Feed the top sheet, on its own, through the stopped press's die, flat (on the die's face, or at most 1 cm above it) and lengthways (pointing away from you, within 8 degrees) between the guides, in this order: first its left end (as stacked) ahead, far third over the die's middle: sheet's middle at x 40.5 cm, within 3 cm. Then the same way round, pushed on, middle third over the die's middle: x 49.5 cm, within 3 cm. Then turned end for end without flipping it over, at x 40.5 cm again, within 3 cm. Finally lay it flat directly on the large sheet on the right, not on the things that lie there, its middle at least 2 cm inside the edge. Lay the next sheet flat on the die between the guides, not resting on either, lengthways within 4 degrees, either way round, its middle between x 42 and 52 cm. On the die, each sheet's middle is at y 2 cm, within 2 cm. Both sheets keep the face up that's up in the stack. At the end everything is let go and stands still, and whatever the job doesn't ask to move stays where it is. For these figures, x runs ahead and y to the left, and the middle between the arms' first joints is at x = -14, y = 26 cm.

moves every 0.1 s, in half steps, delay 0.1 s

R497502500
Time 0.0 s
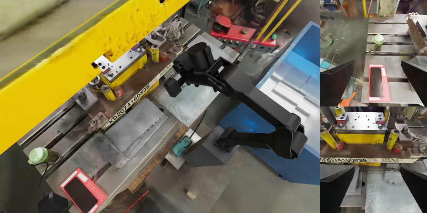C568 R513637342442567546564502577086 L403639225446566552568497573086

R487506498494502505500
R473514497488504510500
R461518494483506514500
R450522491479506518500
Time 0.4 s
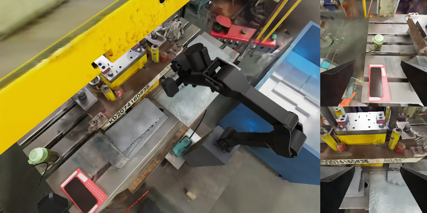C568 R509639342440567544566509575086 L403639225446566552568497573086

R440528486473508521500
R432534479467510523500
R428540475464512523500
R423542469461512523500
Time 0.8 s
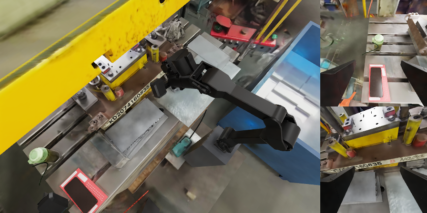C568 R497646338434565536568532567086 L403639225446566552568497573086

R423546463459512522500
R425548456456512522500
R430550452454512521500
R433550450455512518500
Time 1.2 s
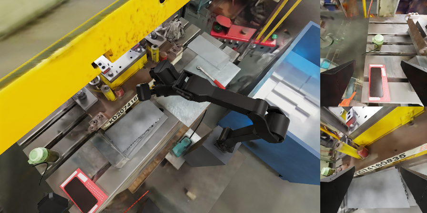C568 R482655331427563525566558547086 L403639225446566552568497573086

R437548446455510515500
R445546445458510512500
R452544447461510510500
R458540449464508507500
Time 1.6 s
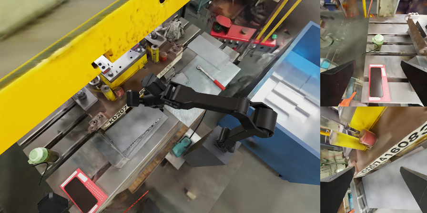C568 R471666320422561513562575522086 L403639225446566552568497573086

R467536455467506505500
R476530463474506504500
R482522473481504503500
R491512484489502502500
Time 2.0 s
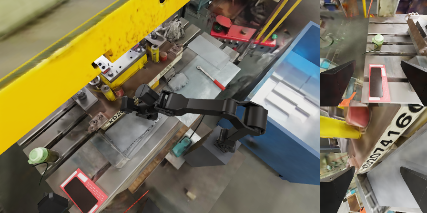C568 R464672311420560505560580502086 L403639225446566552568497573086

R496504493
hold
hold
hold
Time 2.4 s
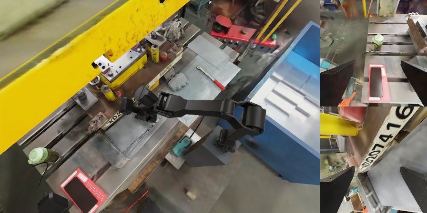C568 R464673310420560503560580499086 L403639225446566552568497573086

hold
R500512497 L500500500500500500464
R499524496 L500500500500500500464
R499520496 L500498500500500500477
R502514499499500498500
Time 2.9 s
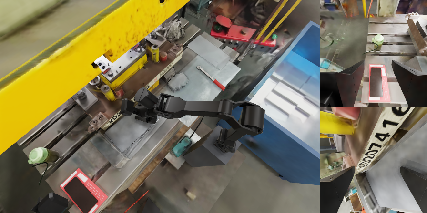C568 R464676309420560503560580500086 L403639225446566552568497573047

R502514499 L500498500500500500507
R503514497
R505516493
R514514485499496498500
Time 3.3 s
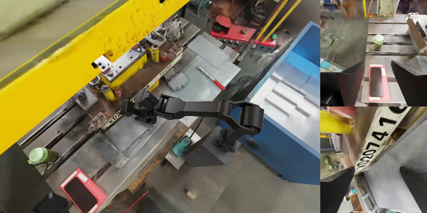C568 R464677309419559503559581500086 L403639225446566552568497573049

R521510479
R526512475499494496500
R524510476
R520510483
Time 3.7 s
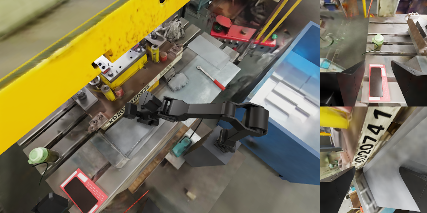C568 R467677306419559501559581501084 L403639225446566552568497573049

R518510482500496497500
R518510482
R520510483
R517510483499496498500
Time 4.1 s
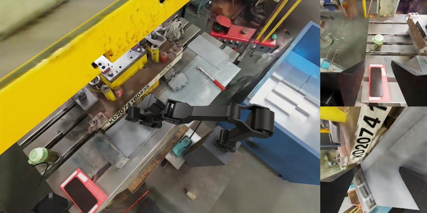C568 R470677303419559500558581502084 L403639225446566552568497573049

R517510486
R515510484
R514510485499498496500
R511510491
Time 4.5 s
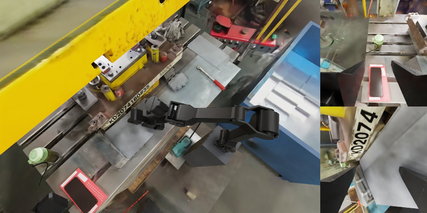C568 R472677300419558499558581503084 L403639225446566552568497573049

R508504493
R506500498
R506498498
R503496497
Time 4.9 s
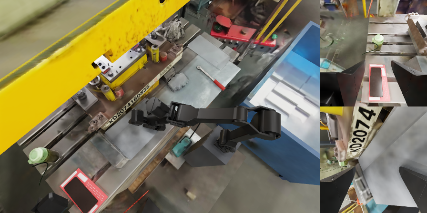C568 R474678299420560498560580503084 L403639225446566552568497573049

R503492497
R502494499
R500492500
R500492500
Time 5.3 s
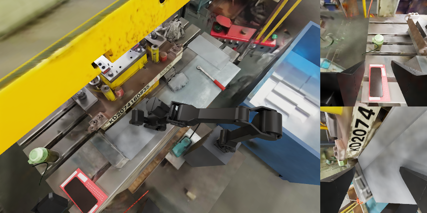C568 R475677299420560498560580503084 L403639225446566552568497573049

R502490499
R502490499
R500490500
R501488502
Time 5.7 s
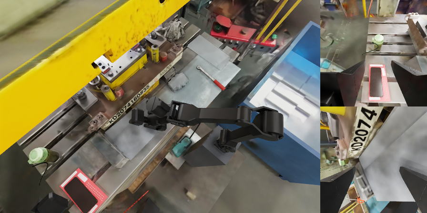C568 R475675299420560498560580503084 L403639225446566552568497573049

R503490500
R500492500
hold
hold
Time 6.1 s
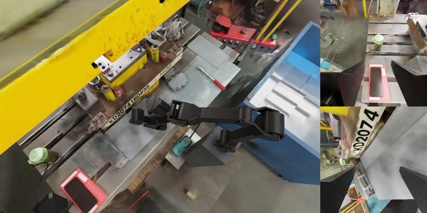C568 R475674299420560498560580503084 L403639225446566552568497573049

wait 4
R503496497
R509484492500498506500
R520470486501498510500
R531460478500498516500
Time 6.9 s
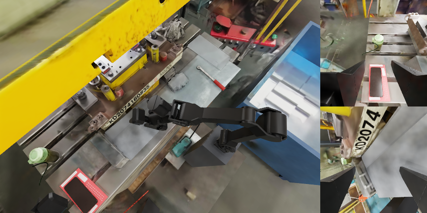C568 R477671298418557497557582504084 L403639225446566552568497573049

R540450473500498518500
R549446468500498521500
R558442463500498524500
R565448462499498527500
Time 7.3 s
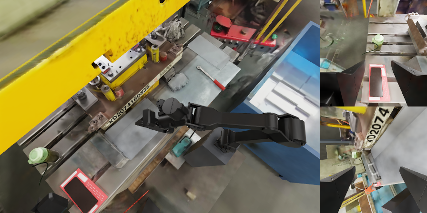C568 R484661292412546496546589505084 L403639225446566552568497573049

R568452463498496528500
R568458465498496528500
R568464465496494530500
R566472470498494531500
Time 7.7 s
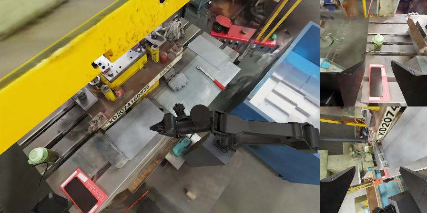C568 R497651285404528493527596505084 L403639225446566552568497573049

R562480473496496530500
R554486474497496527500
R547492478495496522500
R538496483496494520500
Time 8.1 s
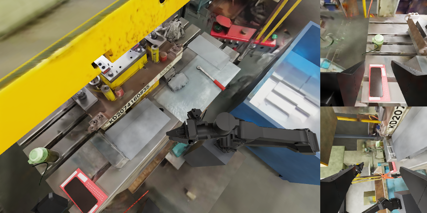C568 R509647279401506489506600503084 L403639225446566552568497573049

R529498488496496517500
R522502492498498513500
R512502495499498508500
R504502499
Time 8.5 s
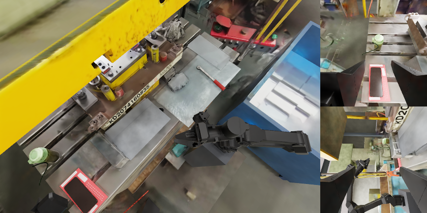C568 R514646277401496487495600501084 L403639225446566552568497573049

hold
hold
hold
hold
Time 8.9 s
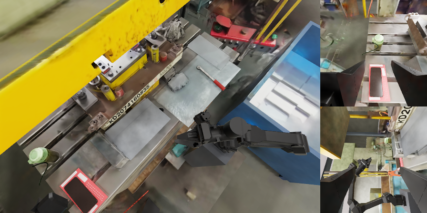C568 R514646276401494486494600501084 L403639225446566552568497573049

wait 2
L501502504500502500500
L503506513498506504500
L506512529497514508500
L514516544495522512500
L519522555493526516500
L526526567491532521500
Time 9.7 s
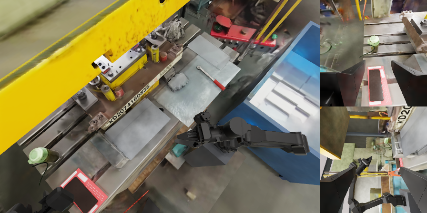C568 R514646277401494486494600501084 L405641231448564557575503566049

L537534577491538523500
L549536585491542529500
L562540587492544533500
L576540588493548535500
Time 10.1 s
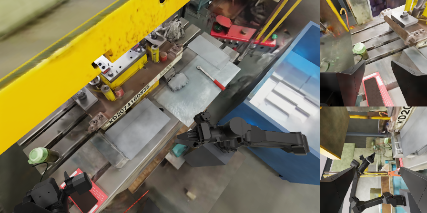C568 R514646277401494486494600501084 L415648250455558568589524538049

L591544585494550536500
L605548579496552538500
L615546570498552541500
L626546558501552544500
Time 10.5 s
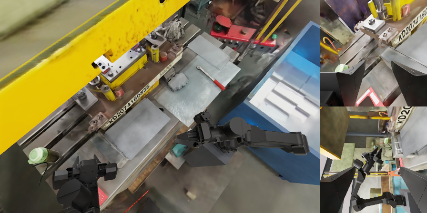C568 R514646277401494486494600501084 L432655265467551580589545508049

L633546544504552544500
L638544529505550543500
L641540513508550543500
L641540498510548542500
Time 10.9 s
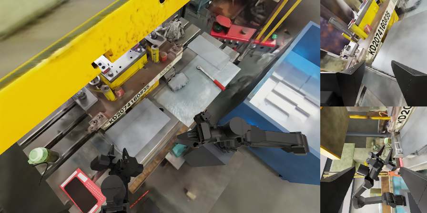C568 R514646277401494486494600501084 L460663274485541590569569480049

L636536483512546542500
L627532470514542538500
L616528461516540537500
L606524451516538534500
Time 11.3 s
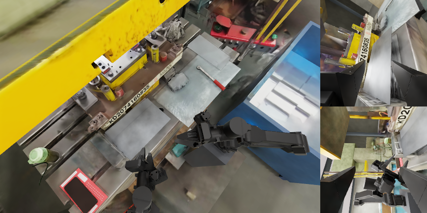C568 R514646277401494486494600501084 L487669271506531595539587469049

L596520446518534530500
L582516442518530527500
L568512444515526524500
L556508449515524521500
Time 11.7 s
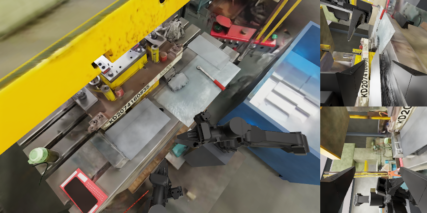C568 R514646277401494486494600501084 L507671260524522595513596474049

L543508455513520518500
L534504463512516514500
L523504472508510509500
L514502483504506505500
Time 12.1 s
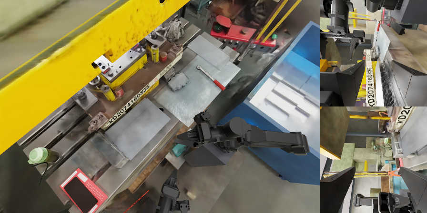C568 R514646277401494486494600501084 L515672252534517592499598482049

L505502493
hold
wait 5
L489504518498494501500
L460512566494476505500
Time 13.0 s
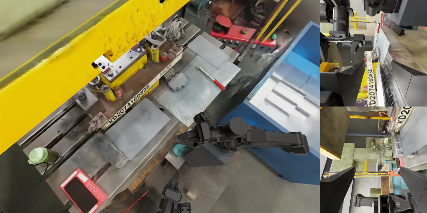C568 R514646277401494486494600501084 L516672251535517592497598483049

L420522622487456509500
L380536648481442511500
L353542645481438511500
L355542617482446510500
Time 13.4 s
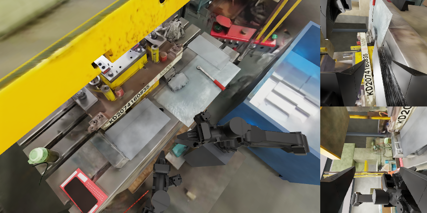C568 R514646277401494486494600501084 L498678274504527596497596473049

L399530573487466506500
L457514529494486502500
L492504507
hold
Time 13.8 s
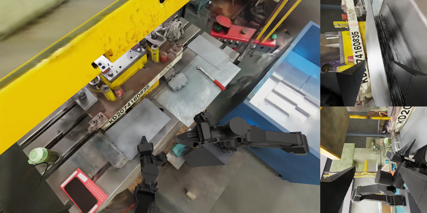C568 R514646277401494486494600501084 L480684286483534592500594465049

hold
hold
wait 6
L502500499502500499460
L499498498503500500460
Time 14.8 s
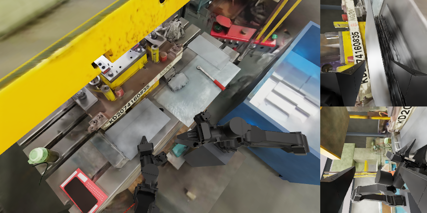C568 R514646277401494486494600501084 L481684286483534592500594465035

L499500498501500502465
L500500500500500500487
L500500500500500500494
L499504498500500500495
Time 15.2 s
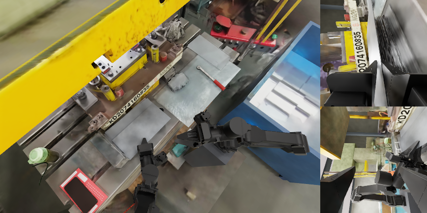C568 R514646277401494486494600501084 L481683286483532593501594467006

L502502499500500500495
hold
hold
hold
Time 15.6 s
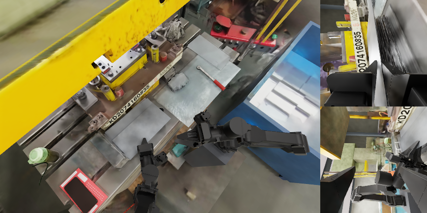C568 R514646277401494486494600501084 L481683286483532593501595468006

L500498500503500500495
L503488503510500499495
L502478506518500500495
L505466506526502499496
L505460503531502500500
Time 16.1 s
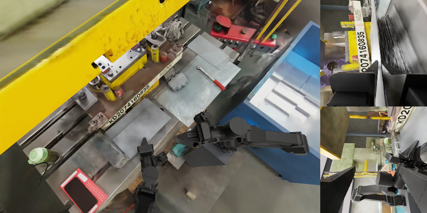C568 R514646277401494486494600501084 L481680287484524596500597476002

L504454499534500497500
L503454495531500497500
L502458493527500498499
L500470494520500499499
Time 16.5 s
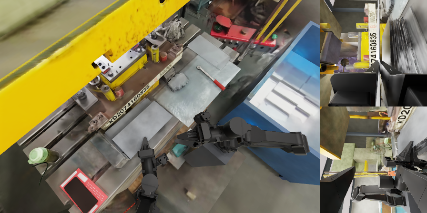C568 R514646277401494486494600501084 L482674286485507599501600493001

L500482497510500499499
L501488502
L501490502
L498488501
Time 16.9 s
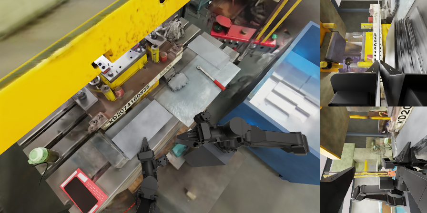C568 R514646277401494486494600501084 L482673285485503599501600497001

L498488501
L501488502
L501492502
hold
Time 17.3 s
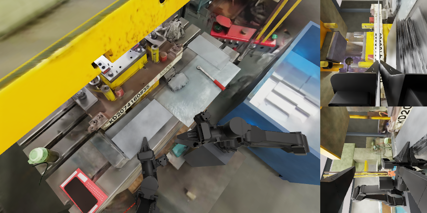C568 R514646277401494486494600501084 L482671285485502599501600498001

hold
hold
hold
L500496500
L502484496500504500499
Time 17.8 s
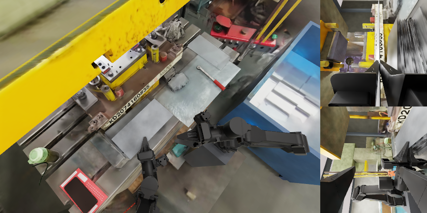C568 R514646277401494486494600501084 L482671285485501599501600499001

L503470492500508500499
L504456486500512500499
L506448479501516502499
L504440470501518502499
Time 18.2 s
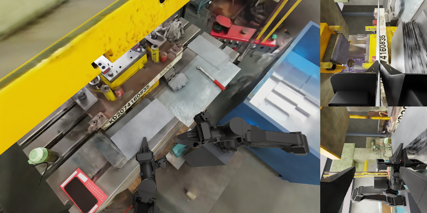C568 R514646277401494486494600501084 L483663283492501600501600499001

L506440461500522503499
L506440452500524503499
L509446442498524501499
L512452437500524500499
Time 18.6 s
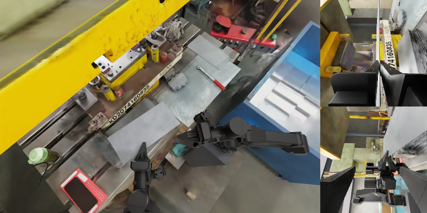C568 R514646277401494486494600501084 L484652276505501600501600499001

L512458431501524502499
L514466430500524503499
L515476432500522503499
L513484436498520501499
